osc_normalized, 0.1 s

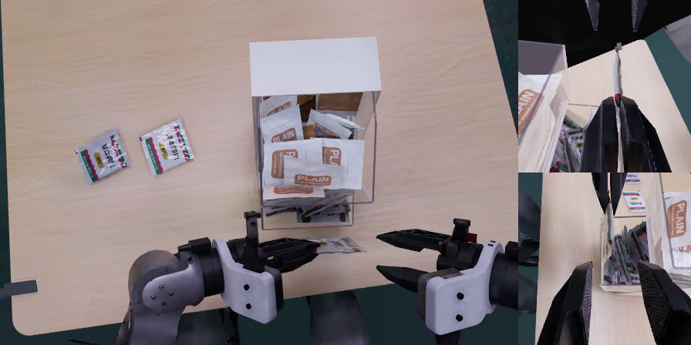R 131 -144 202, 32 74 -59, 91 -7 41, 31. L 146 -68 178, 8 -96 -28, -91 5 -41, 2. Camera 140 -11 715, 19 -2 -98, -14 -99 -1

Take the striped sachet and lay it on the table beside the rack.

[-0.002, 0.008, 0.001, 0.002, -0.002, 0.004, 0.27, -0.007, -0.005, -0.002, 0.000, 0.005, -0.006, 1.00]
